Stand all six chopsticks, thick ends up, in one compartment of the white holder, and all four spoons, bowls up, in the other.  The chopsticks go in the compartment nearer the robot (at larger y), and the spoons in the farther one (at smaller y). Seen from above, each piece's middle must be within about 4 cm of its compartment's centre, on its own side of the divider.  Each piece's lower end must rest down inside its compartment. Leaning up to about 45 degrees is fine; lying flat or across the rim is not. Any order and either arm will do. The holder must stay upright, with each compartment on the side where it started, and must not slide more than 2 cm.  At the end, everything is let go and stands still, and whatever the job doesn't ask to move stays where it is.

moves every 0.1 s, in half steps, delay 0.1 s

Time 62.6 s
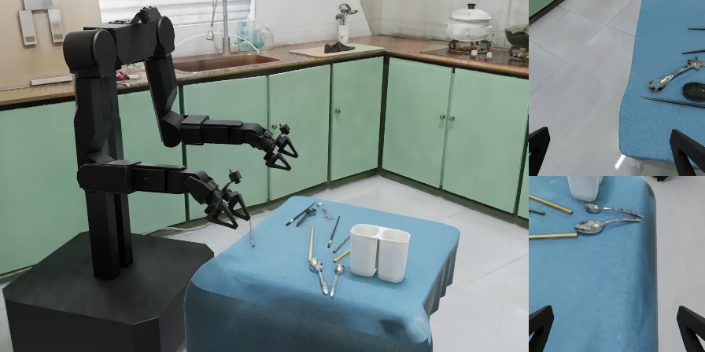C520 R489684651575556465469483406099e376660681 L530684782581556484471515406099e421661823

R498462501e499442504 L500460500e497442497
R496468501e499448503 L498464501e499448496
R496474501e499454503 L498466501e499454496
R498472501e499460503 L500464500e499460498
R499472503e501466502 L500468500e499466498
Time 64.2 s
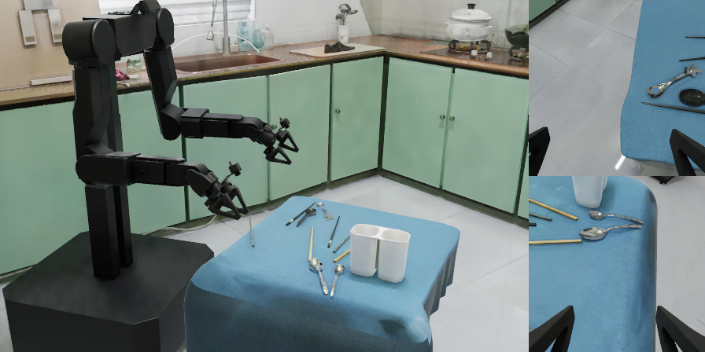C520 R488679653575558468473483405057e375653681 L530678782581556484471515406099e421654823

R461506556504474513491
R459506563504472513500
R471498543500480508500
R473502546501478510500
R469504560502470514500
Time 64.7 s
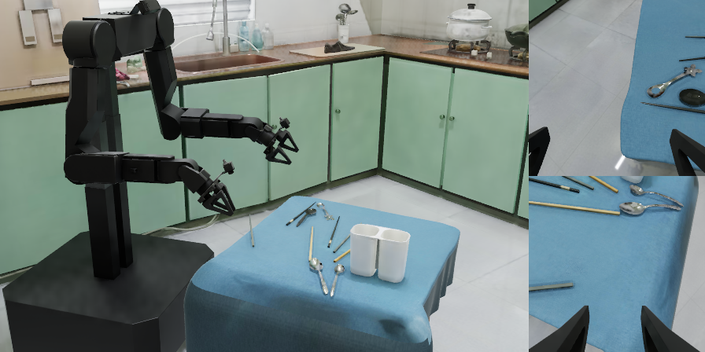C520 R481682666572568486494485401041e368652678 L530678782581556484471515406099e421654823

R473502542500480508500
R475504541501480510500
R472508557501470516500
R472506565499466517500
R476506562497466518500
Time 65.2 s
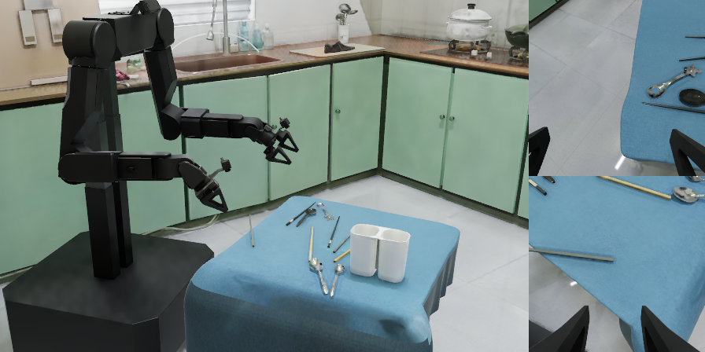C520 R474685679563577503519488403041e366650674 L530678782581556484471515406099e421654823

R482506562497466516500
R490502560497466516500
R500496554496466514500
R505500549493466513500
R502506547492466515500
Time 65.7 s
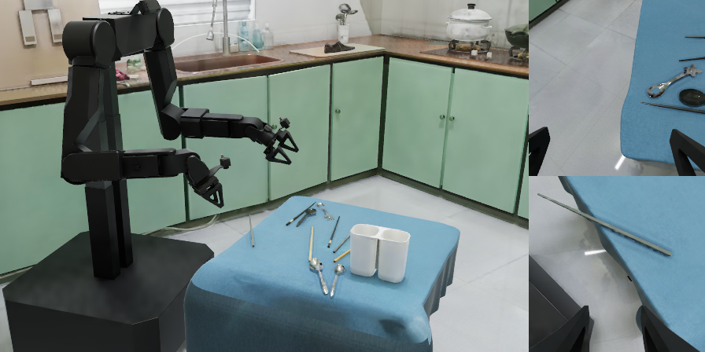C520 R469688695546587518549491413041e371649670 L530678782581556484471515406099e421654823

R500514546491468518500
R506514544490468516500
R509514548490468516500
R516514552490468516500
R519512555492466515500
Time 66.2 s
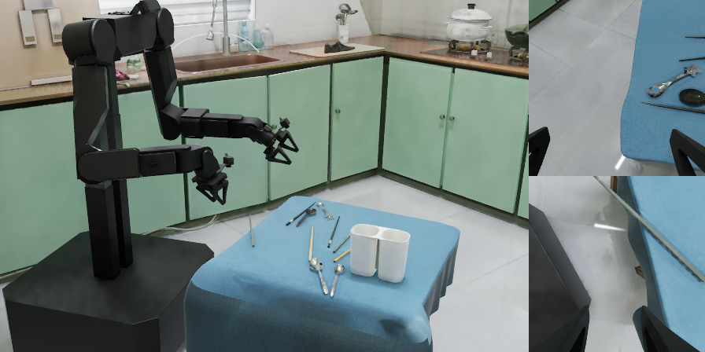C520 R468690704529594519571492430041e382648668 L530678782581556484471515406099e421654823

R521512548490466514500
R524514543487468512500
R526516542487468512500e590476505
R528514543487468512500e593470508
R519510521488480508500
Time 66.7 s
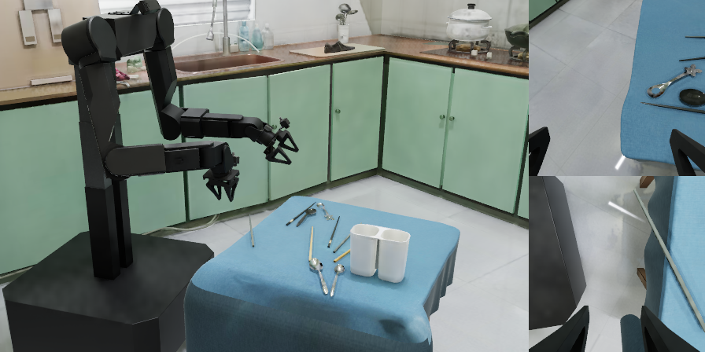C520 R473694717511598515591496458041e402645670 L530678782581556484471515406099e421654823

R519508521492484507500
R514512523490480507500
R522508523490480507500
R522500516494488502500e548474500
R515504508494492502500e542472493
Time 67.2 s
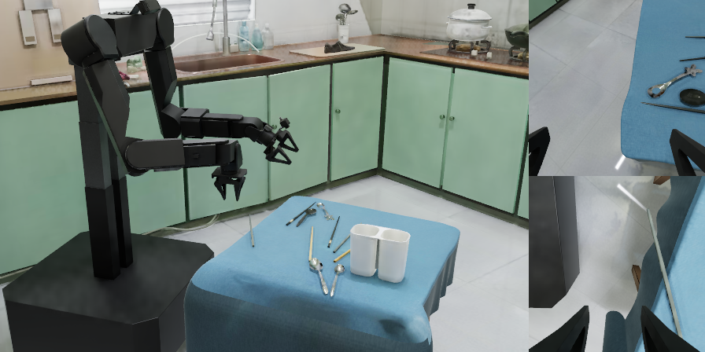C520 R477695723504600508597498474041e414641673 L530678782581556484471515406099e421654823

R508506500493488504500
R510508497493490504500
R514506504492492502500
R510502512496494501500
R512500513496492501500e530480503
